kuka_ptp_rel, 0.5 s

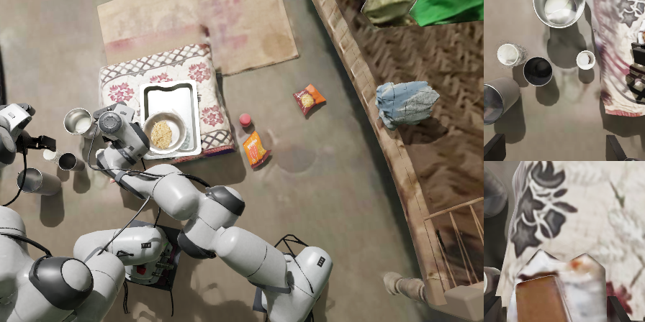R joints 69 61 -12 -59 14 136 17, 400 475 161, 13 25 -96, 62 -77 -11, 88. L joints 18 -28 33 -136 16 111 23, 239 623 411, 0 -1 -100, 31 -95 0, 88. Camera 126 -71 1461, 20 4 -98, 21 -98 0

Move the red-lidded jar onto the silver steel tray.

R: PTP_REL {A1 0.00, A2 -0.03, A3 0.01, A4 -0.05, A5 0.00, A6 0.03, A7 -0.01}
R: GRIP(88.1)
L: GRIP(88.4)
